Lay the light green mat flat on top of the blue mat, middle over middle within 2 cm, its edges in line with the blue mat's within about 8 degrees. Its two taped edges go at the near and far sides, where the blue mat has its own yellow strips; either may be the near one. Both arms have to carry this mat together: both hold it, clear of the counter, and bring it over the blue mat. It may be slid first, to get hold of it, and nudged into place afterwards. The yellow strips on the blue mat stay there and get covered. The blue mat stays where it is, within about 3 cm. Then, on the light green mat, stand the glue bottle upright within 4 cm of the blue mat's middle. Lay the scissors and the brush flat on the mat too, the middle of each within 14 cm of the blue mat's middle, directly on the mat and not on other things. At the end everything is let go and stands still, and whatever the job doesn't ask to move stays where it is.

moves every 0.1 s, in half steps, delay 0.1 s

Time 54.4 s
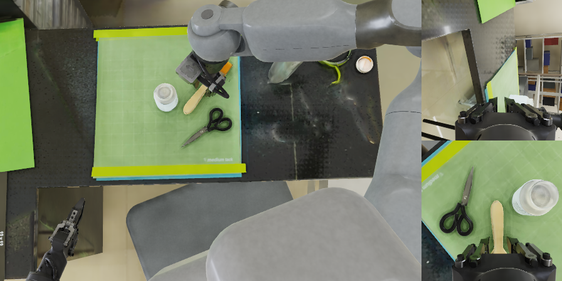C580 R492800333493599491422500562032e584692330 L427790267527536590511407534014e415705135

R500506500
R500504500
R500504500
hold
R500502500501502498514
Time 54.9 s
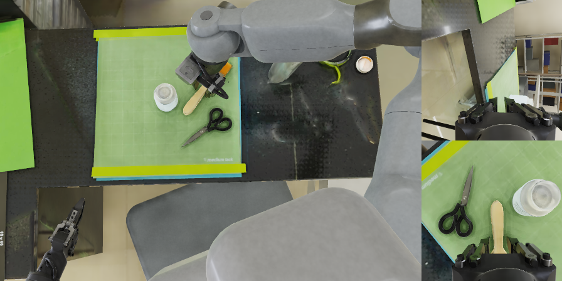C580 R492801332493599490422500562032e583692330 L427790267527536590511407534014e415705135

R500502500501502498513
R502482501500500500510
R505464503
R525442498
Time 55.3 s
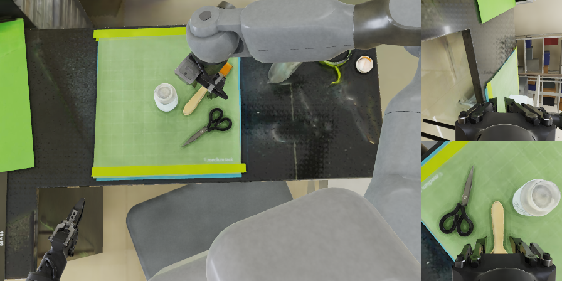C580 R492799332494599491422501562043e584691330 L427790267527536590511407534014e415705135

R545432494
R565432492
R575436490e579450468
R563450492e564454470
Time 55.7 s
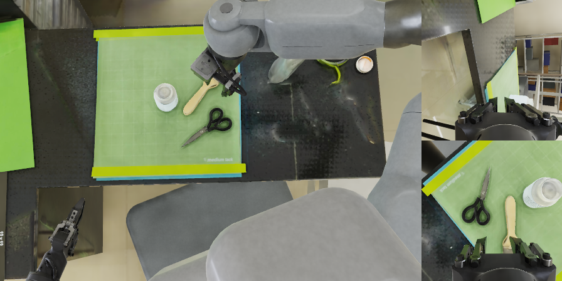C580 R502787330493599490422501562043e594685327 L427790267527536590511407534014e415705135

R547462498
R525480498
R509492500
R503498497
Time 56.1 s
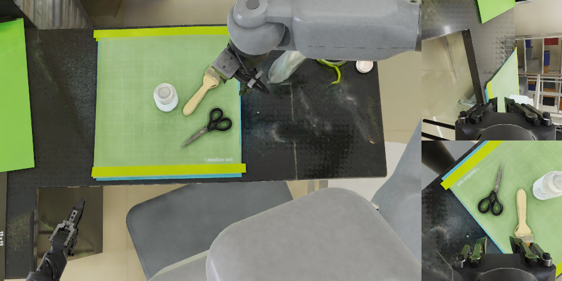C580 R509781330493599491422500562043e602679323 L427790267527536590511407534014e415705135

R503498497
hold
hold
hold
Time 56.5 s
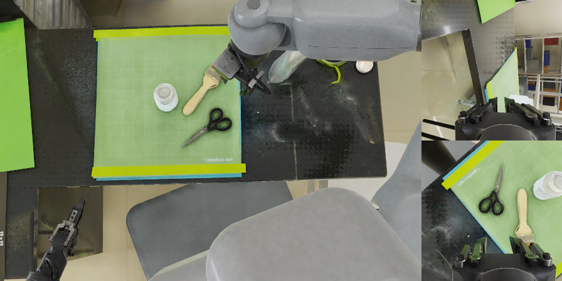C580 R510781330493599491422500562043e603679323 L427790267527536590511407534014e415705135

hold
hold
hold
hold
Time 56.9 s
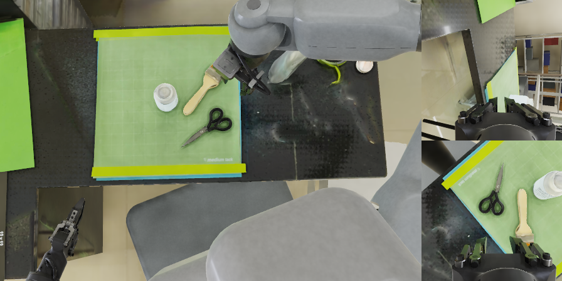C580 R510781330493599491422500563043e603679322 L427790267527536590511407534014e415705135

hold
hold
hold
hold
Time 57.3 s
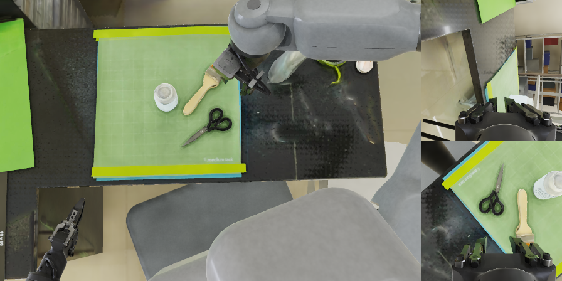C580 R510781330493599491422500563043e603679322 L427790267527536590511407534014e415705135

hold
hold
hold
hold
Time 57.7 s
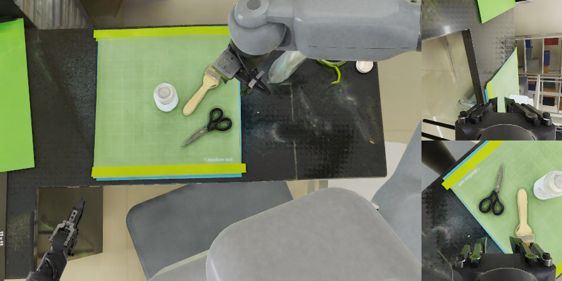C580 R510781330493599491422500563043e603679322 L427790267527536590511407534014e415705135

done
